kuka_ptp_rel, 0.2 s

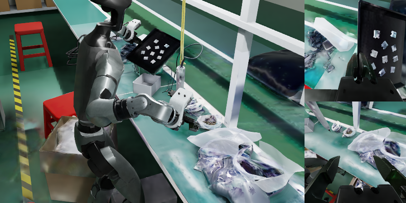R joints 23 -52 -61 -9 29 34 82, 172 -343 191, 67 42 -61, 49 -87 -5, 82. L joints -9 69 41 2 -74 64 16, 286 424 177, 73 32 -60, 41 -91 2, 5. Camera -209 -1061 746, 30 80 -51, 93 -36 0

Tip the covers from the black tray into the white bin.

L: PTP_REL {A1 0.11, A2 0.02, A3 -0.10, A4 0.05, A5 0.19, A6 -0.32, A7 -0.42}
L: GRIP(0.0)
